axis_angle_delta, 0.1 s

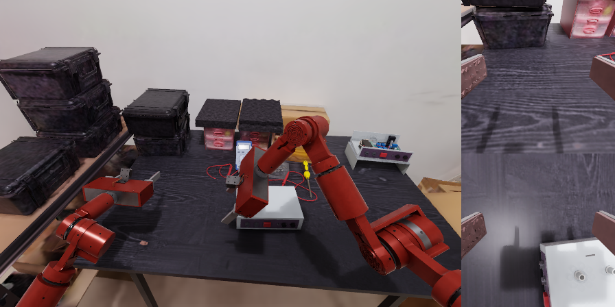R 527 2 141, 17 45 -88, 98 -12 13, 94. L 669 292 131, 93 -13 -34, -14 -99 0, 94. Base. Head 0 35. Camera 107 -1 623, 81 0 -59, 0 -100 0

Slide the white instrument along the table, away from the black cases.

right position: 0.0 0.0 0.0
left position: 0.0 0.0 0.0
base: 1.0 0.0 0.2
head: 0.0 -0.1
